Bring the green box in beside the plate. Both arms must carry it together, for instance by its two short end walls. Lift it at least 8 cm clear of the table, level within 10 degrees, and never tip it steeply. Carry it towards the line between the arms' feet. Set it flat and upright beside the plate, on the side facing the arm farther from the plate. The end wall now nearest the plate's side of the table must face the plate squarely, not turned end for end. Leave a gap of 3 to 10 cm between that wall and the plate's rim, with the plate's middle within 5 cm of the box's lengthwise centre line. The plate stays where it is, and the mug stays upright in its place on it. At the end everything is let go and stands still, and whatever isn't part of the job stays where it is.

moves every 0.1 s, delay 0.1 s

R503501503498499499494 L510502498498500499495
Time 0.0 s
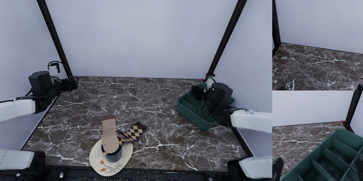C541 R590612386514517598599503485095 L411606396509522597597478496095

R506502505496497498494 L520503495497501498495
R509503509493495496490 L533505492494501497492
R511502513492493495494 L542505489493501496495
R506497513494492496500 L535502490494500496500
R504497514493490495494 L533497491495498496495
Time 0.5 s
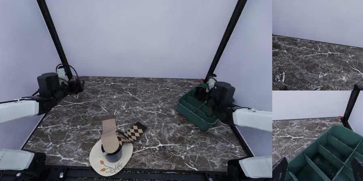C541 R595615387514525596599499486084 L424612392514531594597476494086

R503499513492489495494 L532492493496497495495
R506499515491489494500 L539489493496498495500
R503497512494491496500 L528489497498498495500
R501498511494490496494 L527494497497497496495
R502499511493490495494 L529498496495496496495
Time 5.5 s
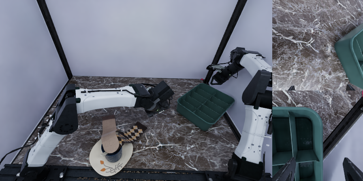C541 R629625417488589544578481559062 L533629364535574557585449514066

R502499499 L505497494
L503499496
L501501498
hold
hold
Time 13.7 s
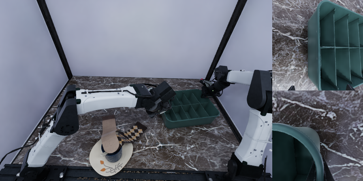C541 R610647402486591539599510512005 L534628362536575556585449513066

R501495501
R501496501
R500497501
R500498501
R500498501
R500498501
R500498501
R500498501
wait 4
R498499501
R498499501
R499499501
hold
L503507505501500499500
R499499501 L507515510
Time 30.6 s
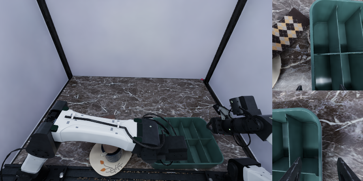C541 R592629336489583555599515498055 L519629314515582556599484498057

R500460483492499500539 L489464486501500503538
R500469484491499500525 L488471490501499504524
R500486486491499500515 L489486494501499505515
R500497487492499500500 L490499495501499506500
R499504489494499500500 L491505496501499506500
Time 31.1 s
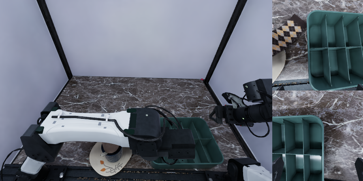C541 R593615334489584553599514498094 L517617311515582556599483498094

R499504492495499500500 L495505496500499504500
R498502494497499500500 L497503496
R499502496 L498502496
R499501497 L499502497
L499502498
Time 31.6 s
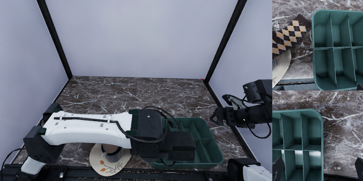C541 R593616332489586550599514498094 L516618311512582556599486499094

hold
hold
hold
hold
hold
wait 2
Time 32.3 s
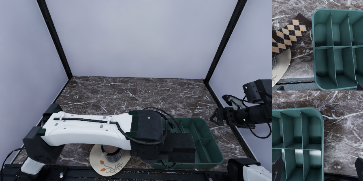C541 R593616332489586549599514498094 L516618310512582556599486499094

hold
hold
hold
hold
hold
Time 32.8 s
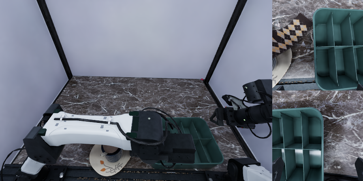C541 R593616332489586549599514498094 L516618310511582556599487499094

hold
hold
hold
hold
hold
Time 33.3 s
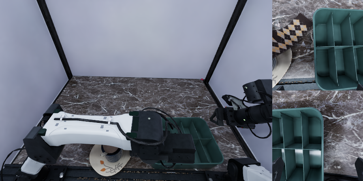C541 R593616332489586549599514498094 L516618310511582556599487499094

hold
hold
hold
hold
hold
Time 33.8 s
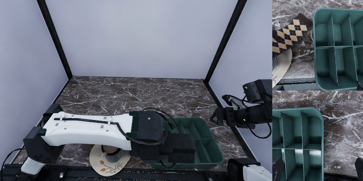C541 R593616332489586549599514498094 L516618310511582556599487499094

done
